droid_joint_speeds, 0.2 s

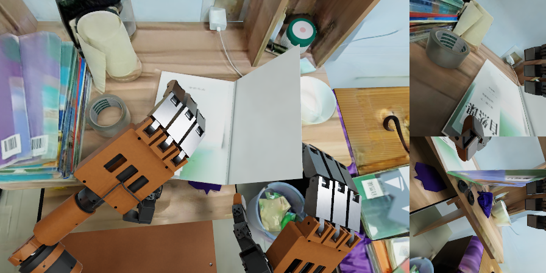R joints 83 -74 -141 -86 -118 98 136, 322 -339 93, 65 27 -71, -32 95 7, 114, tips -129 -32 146, -226 -162 111, -203 -195 108, -176 -221 95. L joints -91 -103 -49 68 -145 -31 12, 445 -120 54, 48 14 -86, 87 -13 47, 115, tips -130 43 141, -206 170 113, -183 202 110, -153 225 99. Camera 276 -167 601, 33 -11 -94, -8 -99 9

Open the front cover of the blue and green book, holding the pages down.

[-0.03, 0.05, -0.01, 0.09, 0.04, 0.09, 0.12, 0.00, 0.000, 0.000, 0.000, 0.000, 0.000, 0.000, 0.000, 0.000, 0.000, 0.000, 0.000, 0.000, 0.00, 0.00, 0.00, 0.00, 0.00, 0.00, 0.00, 0.06, 0.000, 0.000, 0.000, 0.000, 0.000, 0.000, 0.000, 0.000, 0.000, 0.000, 0.000, 0.000]
